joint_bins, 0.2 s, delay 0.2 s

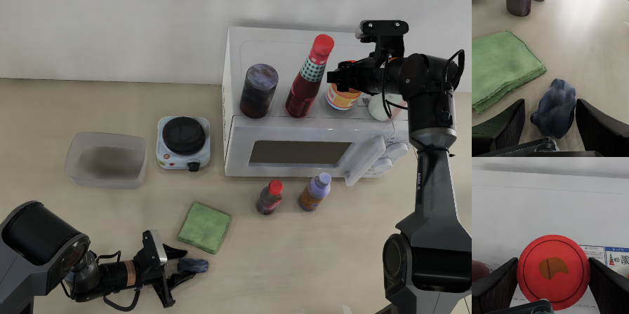R joints -9 101 -111 9 63 -11, 475 -319 352, 66 5 -75, 6 -100 -1, 68. L joints -36 121 -18 37 -67 -5, 186 17 22, 22 -83 -51, -92 -35 17, 48. Camera 0 -4 881, 48 -11 -87, -5 -99 10

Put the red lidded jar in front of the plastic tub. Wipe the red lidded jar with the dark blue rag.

128 129 127 128 129 128 71 128 128 128 129 128 128 148
